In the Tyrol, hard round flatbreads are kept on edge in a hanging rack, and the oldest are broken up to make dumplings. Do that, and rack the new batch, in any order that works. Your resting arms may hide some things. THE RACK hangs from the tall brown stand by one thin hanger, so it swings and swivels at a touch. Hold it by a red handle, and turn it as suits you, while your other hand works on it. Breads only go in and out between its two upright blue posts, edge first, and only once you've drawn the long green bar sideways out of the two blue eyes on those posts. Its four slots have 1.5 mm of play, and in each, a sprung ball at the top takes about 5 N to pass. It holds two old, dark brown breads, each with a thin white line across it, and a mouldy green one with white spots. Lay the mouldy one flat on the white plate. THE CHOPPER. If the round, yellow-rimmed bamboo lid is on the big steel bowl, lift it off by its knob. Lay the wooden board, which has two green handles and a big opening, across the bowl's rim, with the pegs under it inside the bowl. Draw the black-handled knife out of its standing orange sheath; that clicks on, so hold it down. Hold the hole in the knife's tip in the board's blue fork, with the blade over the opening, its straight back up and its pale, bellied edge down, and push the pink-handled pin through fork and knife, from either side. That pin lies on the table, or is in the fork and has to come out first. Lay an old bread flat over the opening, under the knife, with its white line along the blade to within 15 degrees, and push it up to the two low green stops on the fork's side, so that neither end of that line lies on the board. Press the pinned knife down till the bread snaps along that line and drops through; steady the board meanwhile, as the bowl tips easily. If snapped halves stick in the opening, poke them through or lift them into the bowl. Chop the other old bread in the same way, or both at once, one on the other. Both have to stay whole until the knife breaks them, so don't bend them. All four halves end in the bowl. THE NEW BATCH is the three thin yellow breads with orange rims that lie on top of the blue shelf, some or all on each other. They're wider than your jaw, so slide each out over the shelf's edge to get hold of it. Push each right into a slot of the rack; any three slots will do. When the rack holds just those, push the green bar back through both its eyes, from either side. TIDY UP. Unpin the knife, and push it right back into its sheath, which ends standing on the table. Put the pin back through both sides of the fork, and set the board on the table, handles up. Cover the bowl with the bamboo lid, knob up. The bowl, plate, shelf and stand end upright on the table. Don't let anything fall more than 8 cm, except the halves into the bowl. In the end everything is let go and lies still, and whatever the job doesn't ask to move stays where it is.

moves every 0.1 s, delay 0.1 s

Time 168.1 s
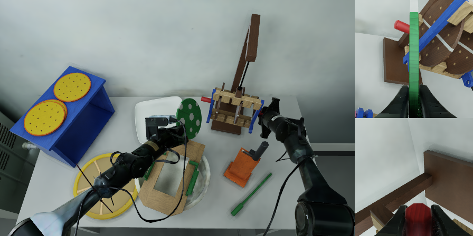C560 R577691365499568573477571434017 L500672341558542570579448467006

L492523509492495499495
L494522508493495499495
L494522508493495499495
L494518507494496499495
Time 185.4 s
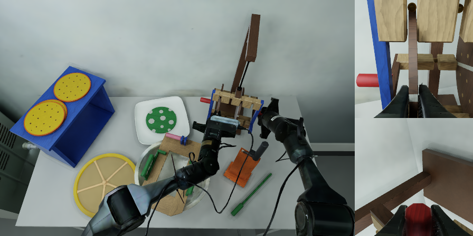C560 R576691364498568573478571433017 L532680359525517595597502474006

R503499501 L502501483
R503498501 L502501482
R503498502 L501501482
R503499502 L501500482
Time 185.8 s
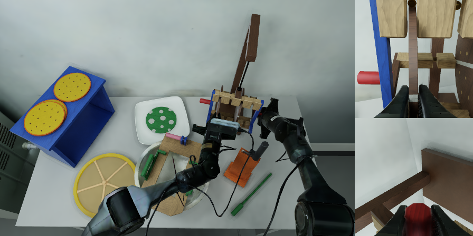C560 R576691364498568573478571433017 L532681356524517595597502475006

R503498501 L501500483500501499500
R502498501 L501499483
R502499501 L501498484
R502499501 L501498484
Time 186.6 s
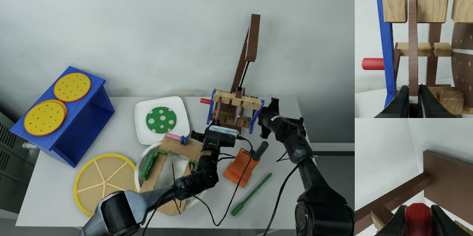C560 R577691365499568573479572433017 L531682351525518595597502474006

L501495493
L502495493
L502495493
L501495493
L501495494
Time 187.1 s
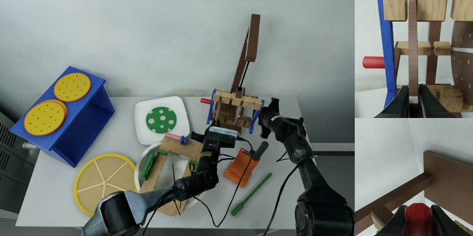C560 R577691365499568574479572434017 L531682350525518595597502474006

L501495496
R498501499 L501494499
R497501499 L501494499
R497501499 L501495500
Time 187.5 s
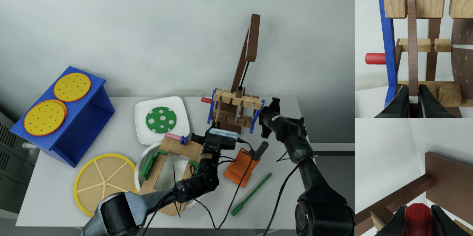C560 R577691365499567574478572434017 L531682349525518595597502474006

R498501499 L501496500
R498501499 L501496500
R498501499 L501497500
R498501499 L501497500
R498501500 L501498500
L501498500
L501498500
L501498500
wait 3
L496499492500503500490
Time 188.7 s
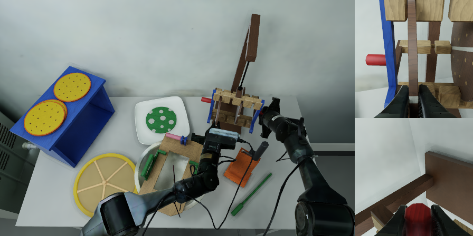C560 R577691365499567574478572434017 L531681349525517595597501475006

L492499484500505499494
L488500473500505499495
L487502465499503499495
L486506461499503500495
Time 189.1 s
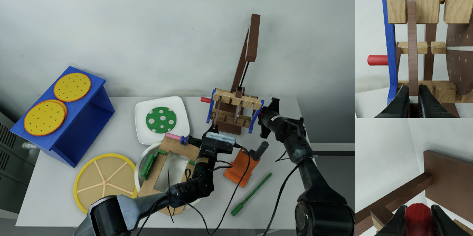C560 R577691365499568573477571434017 L527679342530516594595501470006

L485509460499504502495
L484511468501510507495
L481511477503514510495
L477512487504515512495
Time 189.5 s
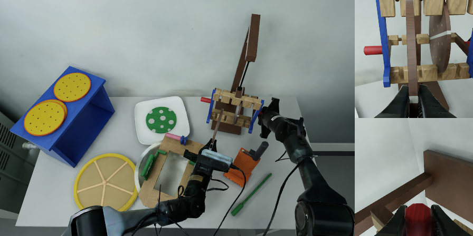C560 R577691365499568573477571434017 L525678328541515590590507458006

L476512491504515513495
L475513494504515513495
L474512494504515513495
L474513494504515514495
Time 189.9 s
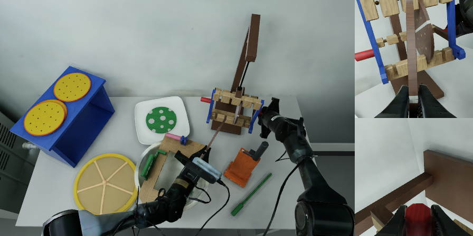C560 R577691365499568573477571434017 L519678324557515581577522441006

L474513494503514515495
L473513493503513516495
L473513492503513516495
L472512491502512517495
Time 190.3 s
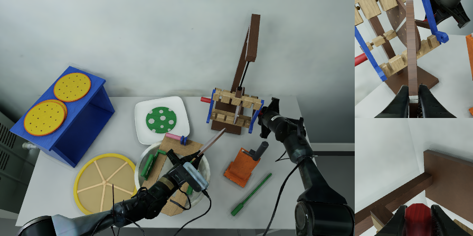C560 R577691365499568573477571434017 L512679320570520569559539429006

L472512491502511518495
L472512490501509520495
L472513490501507521495
L472513489500505522495
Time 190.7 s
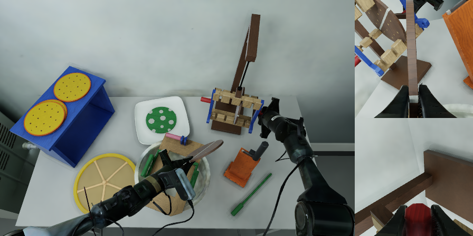C560 R577691365499568574477571434017 L505678315575531559537554425006

L472512489499504522495
L473511489500500523495
L480507497498500514495
L481506495497502514495
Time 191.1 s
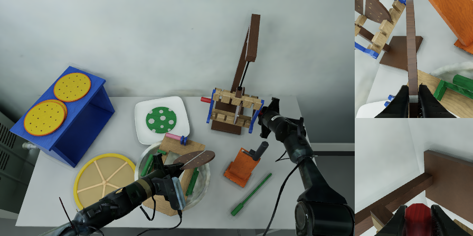C560 R577691365499568574477571434017 L497679311568546558519565426006

L481506493499504515495
L478507488501506519495
L477509488503504520495
L477511490505502520495
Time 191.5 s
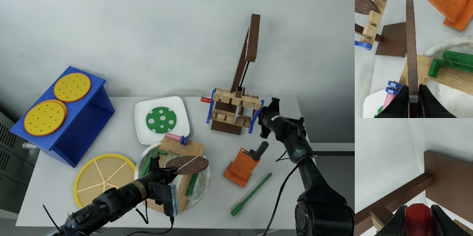C560 R577691365499568574477571434017 L492679307562556555500570429006

L478513492507501519495
L479514494509500518495
L485513497506498512495
L486517498506497510495
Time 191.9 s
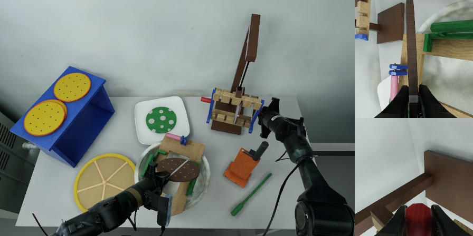C560 R577691365499568574477571434017 L487679304554559560482578440006

L487519498506497510495
L487520498506498510495
L489517500503497507495
L491517501502497505495
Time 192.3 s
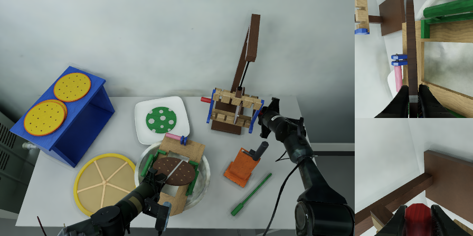C560 R577691365499568574477571434017 L484682303549557566475582448006

L492518502502497505495
L491520502503497506495
L491521502503497506495
L491521502502497506495
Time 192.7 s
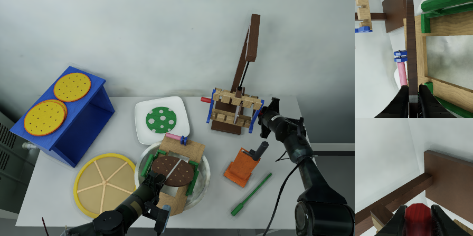C560 R577691365499568574477571434017 L484683303548554569472584454006

L492519502500497505495
L493518502498497504495
L493517502496496503495
L494518502496496503495
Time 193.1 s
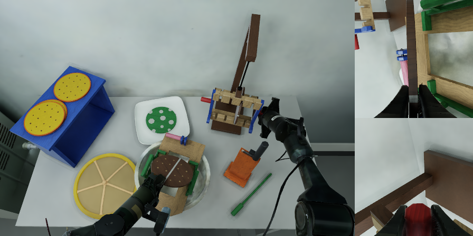C560 R577691365499568574477571434017 L483683303548552571471586457006

L494518502496496503495
L494517502496496503495
L494514501497497503495
L495509501498498502495
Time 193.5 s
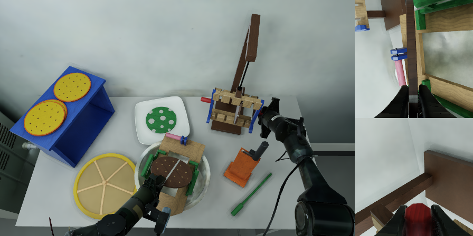C560 R577691365499568574477571434017 L483686303546554570469584455006

L497505501
L498503501
hold
hold
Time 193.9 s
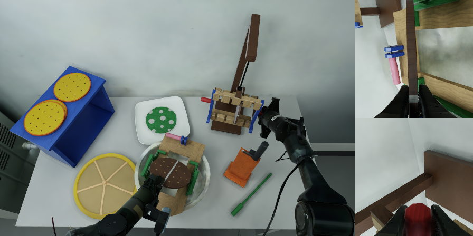C560 R577691365499568574477571434017 L482687303545555570469583454006

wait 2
L501504504
L502507509500499500495
L502510511
L505508510
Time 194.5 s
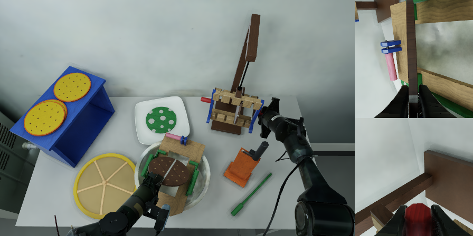C560 R577691365499568574477571434017 L481690306542556571470583452006

L505506507
L506505505
L506505503
L505504502
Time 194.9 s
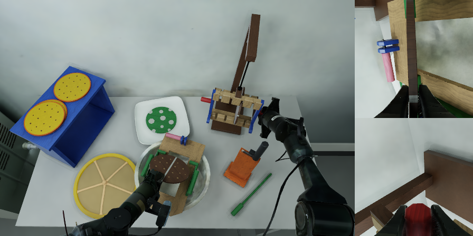C560 R577691365499568574477571434017 L482692308542556571470583452006

L505504503
L505505503
L505505503
L504503501
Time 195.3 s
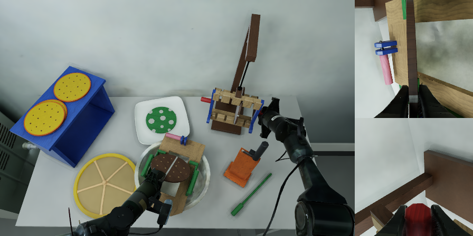C560 R577691365499568574477571434017 L483694309542556571470583452006

L504500500
L503499499
L503499499
L503499499
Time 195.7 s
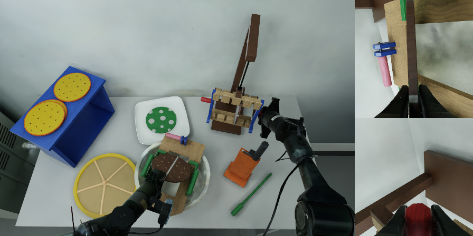C560 R577691365499568574477571434017 L483695310542556571470583452006

L503499499
L502499499
hold
hold
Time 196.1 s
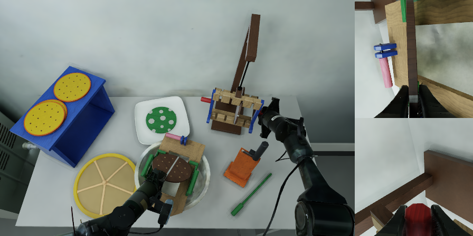C560 R577691365499568574477571434017 L484694309543556571470583453006

hold
hold
hold
L500500500500500500540
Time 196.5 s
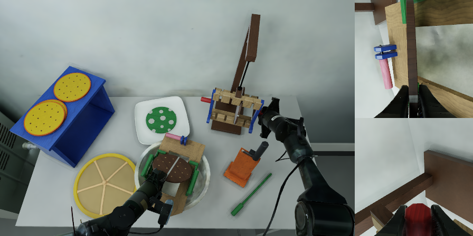C560 R577691365499568574477571434017 L484694309543556571470583453006

L500500500500500500540
L500500500500500500540
L500500500500500500540
L500500500500500500540
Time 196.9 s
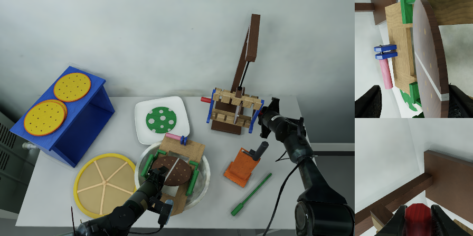C560 R577691365499568574477571434017 L484694309543556571470583453066

L500500500500500500526
L500500500500500500509
hold
hold
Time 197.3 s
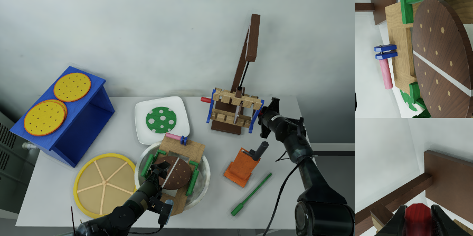C560 R577691365499568574477571434017 L484694309543556571470583453091

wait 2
L496499492
L492499485
L488498479
L485498478
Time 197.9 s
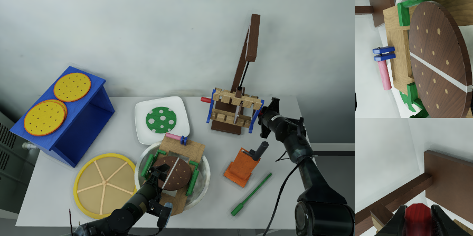C560 R577691365499568574477571434017 L483694306545556570469583454091

L491503484497498502500
L497510490493498504500
L504515495490499506500
L509517498488499507500
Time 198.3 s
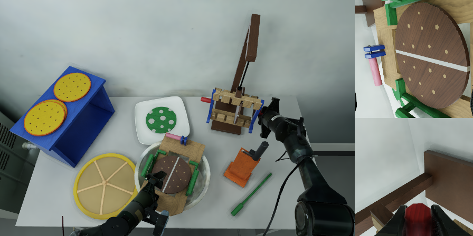C560 R577691365499568574477571434017 L481697301542561567467579449091

L509516500490500506500
L507515501493500504500
L505509500496500501500
L504504500
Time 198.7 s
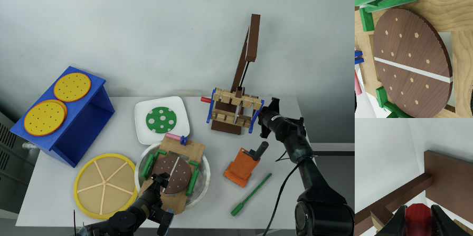C560 R577691365499568574477571434017 L483702301537569562462572443091

L505501505
L506500511
L508500514
L509499515
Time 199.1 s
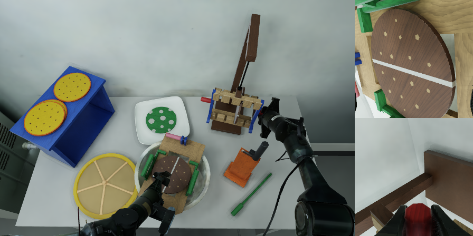C560 R577691365499568574477571434017 L484702304537569562462572442091

L509500515
L509500515
L506500510
L504499505
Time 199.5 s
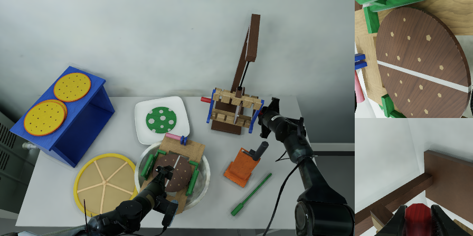C560 R577691365499568574477571434017 L486702308537569562462572442091

L501497497
L500496492
L499496492
L496490489
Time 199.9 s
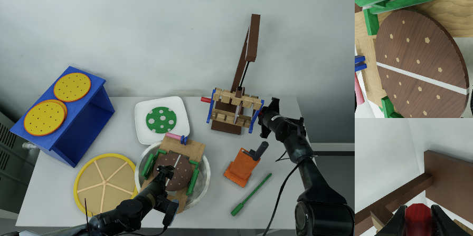C560 R577691365499568574477571434017 L487702307538569561462572442091

L493485487
L494488489
L496493493
L498496497
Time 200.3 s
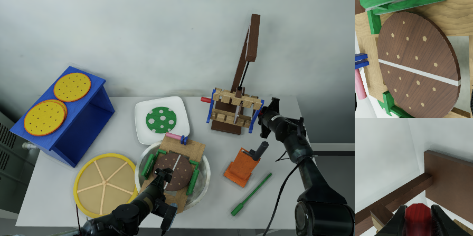C560 R577691365499568574477571434017 L484699304537570562462572441091

L500496498
L500496499
L500496499
L500497499
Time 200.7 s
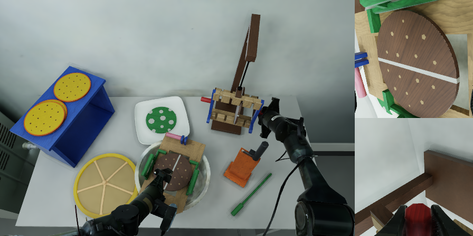C560 R577691365499568574477571434017 L484699304537570562462572442091

L500497499
L501498500
hold
hold
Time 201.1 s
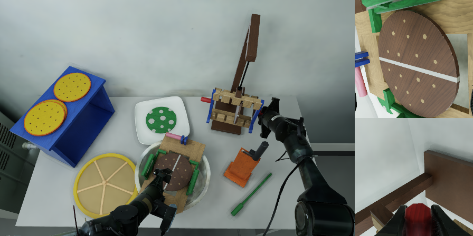C560 R577691365499568574477571434017 L484698304537569562463572442091

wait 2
L493495508499496498500
L486490516498491495500
L479485524497486492500
L475482528496484490500
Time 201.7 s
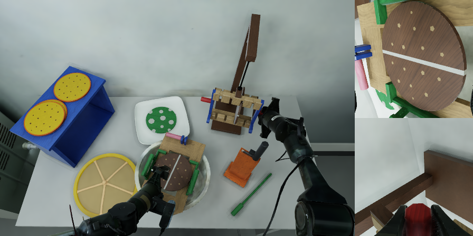C560 R577691365499568574477571434017 L481696308535569563470572438091

L481485522497488492500
L481485522497488492500
L479483524497486490500
L482485521498488492500
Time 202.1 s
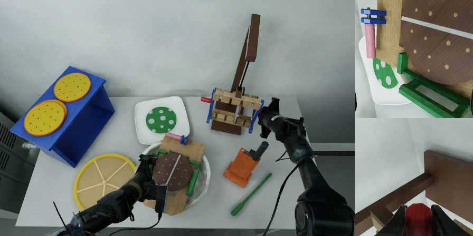C560 R577691365499568574477571434017 L473691316529570566487571431091

L480485522498488491500
L476485525498486490500
L479487523498488491500
L479486524499487491500
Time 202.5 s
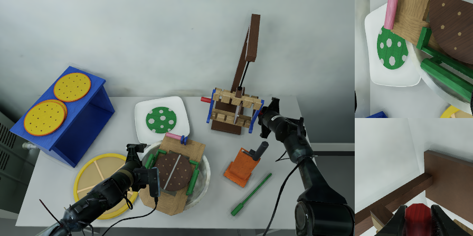C560 R577691365499568574477571434017 L466687323525570567505568427091

L476486526499486490500
L478488524499487491500
L476490525498487491478
L474491527498486491478
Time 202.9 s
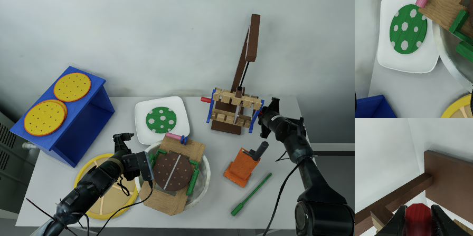C560 R577691365499568574477571434017 L459682330522568570522566428080

L475493525498488492489
L473494525497487491500
L471494527497487490500
L473495525497487491500
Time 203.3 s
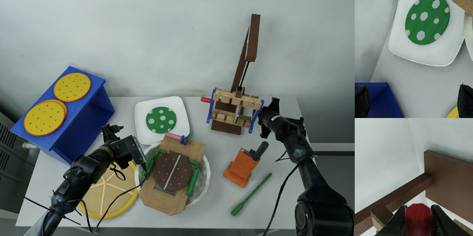C560 R577691365499568574477571434017 L450678338518568571540561432070

L471495525497487491500
L469495526497487490500
L470496524497488490500
L469496525497488489500
